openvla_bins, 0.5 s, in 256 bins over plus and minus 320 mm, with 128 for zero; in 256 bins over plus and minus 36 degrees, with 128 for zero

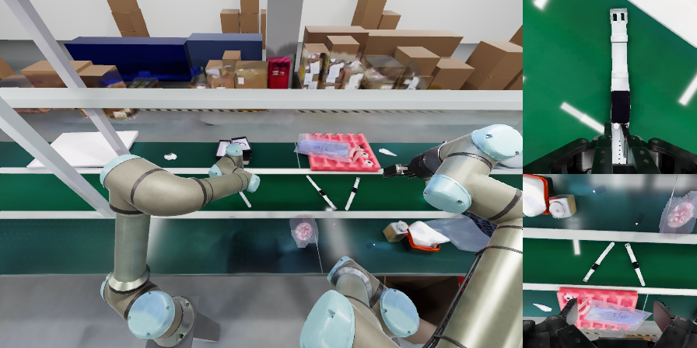R 478 4 697, 0 22 98, -100 2 -1, 88. L -130 94 1145, 0 67 75, 84 -40 36, 13. Camera 940, 1 -66 -75

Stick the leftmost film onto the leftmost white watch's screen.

128 128 128 128 128 128 255 123 117 112 129 113 112 39
